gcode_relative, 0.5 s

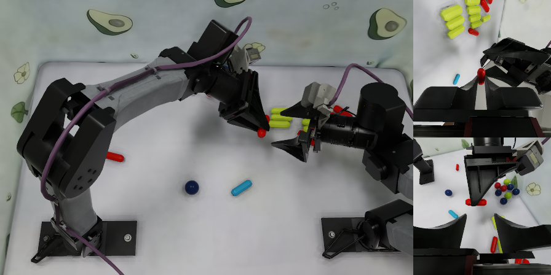R 212 -109 119, 32 89 -32, 94 -34 -2, 72. L 218 -67 127, -22 -81 -55, -6 -55 83, 17. Camera -52 54 819, 33 -1 -94, -1 -100 0

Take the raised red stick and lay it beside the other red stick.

T1 G91 G1 X13.8 Y-9.8 Z12.1 A-2.4 B-0.6 C-3.9 S71.8
T2 G91 G1 X6.9 Y126.8 Z-19.8 A20.6 B-7.2 C3.6 S0.0
